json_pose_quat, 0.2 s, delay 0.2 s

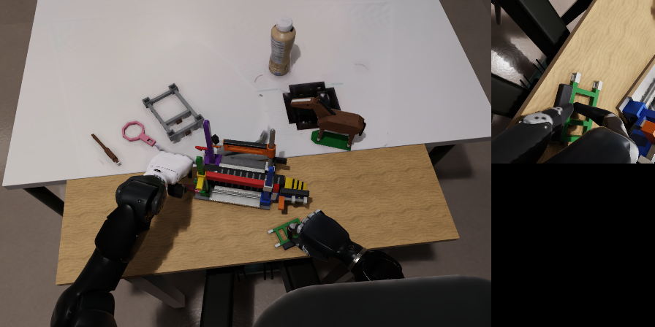R 338 -57 17, 19 53 -82, 70 51 50, 0, tips 0 102 167, -1 129 175, -14 100 120, -32 100 120, -50 102 118. L 482 174 54, -4 -18 -98, 97 -24 0, 26, tips -1 100 164, -4 143 174, 7 102 116, 26 106 115, 44 111 111. Camera 117 64 872, 44 -3 -90, -8 -100 0
{"right": {"position": [0.338, -0.057, 0.017], "rotation": [0.022, -0.394, -0.870, -0.295], "gripper": 0.000, "thumb": [0.000, 0.102, 0.167], "index": [-0.001, 0.129, 0.175], "middle": [-0.014, 0.100, 0.120], "ring": [-0.032, 0.100, 0.120], "little": [-0.050, 0.102, 0.118]}, "left": {"position": [0.482, 0.174, 0.054], "rotation": [0.059, 0.783, 0.615, -0.072], "gripper": 0.026, "thumb": [-0.001, 0.100, 0.164], "index": [-0.004, 0.143, 0.174], "middle": [0.007, 0.102, 0.116], "ring": [0.026, 0.106, 0.115], "little": [0.044, 0.111, 0.111]}}

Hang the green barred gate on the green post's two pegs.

{"right": {"position": [0.343, -0.071, 0.013], "rotation": [0.023, -0.396, -0.870, -0.295], "ring": [-0.032, 0.100, 0.119]}, "left": {"gripper": 0.032, "thumb": [-0.001, 0.101, 0.164], "index": [-0.004, 0.142, 0.174]}}
